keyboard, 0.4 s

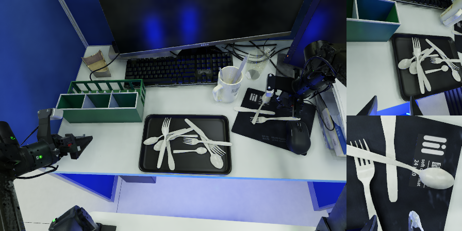R 300 651 402, -28 95 11, 25 -4 97, 28. L -280 517 235, 51 63 59, 85 -47 -24, 31. Camera 723, -8 87 49, 100 9 0

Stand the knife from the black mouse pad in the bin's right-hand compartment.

R> a1 f3 w4 k1 q2 l1 x1 L> x1
